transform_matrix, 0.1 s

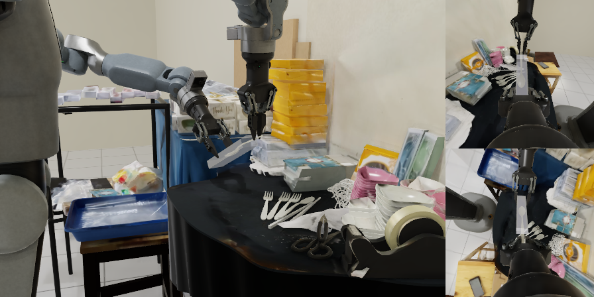R 522 -63 185, 5 10 -99, 97 22 7, 12. L 496 72 112, 14 -81 -57, -98 -17 0, 46. Camera 118 -893 379, 35 91 -24, 93 -36 0
right matrix: -0.224 0.973 0.050 0.522 0.971 0.219 0.099 -0.063 0.086 0.071 -0.994 0.185; gripper: 0.012
left matrix: 0.100 -0.985 0.143 0.496 -0.563 -0.175 -0.808 0.072 0.820 0.001 -0.572 0.112; gripper: 0.046

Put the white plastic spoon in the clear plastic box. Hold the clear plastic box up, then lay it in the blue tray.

right matrix: -0.226 0.973 0.050 0.522 0.971 0.220 0.099 -0.063 0.085 0.071 -0.994 0.185; gripper: 0.000
left gripper: 0.036
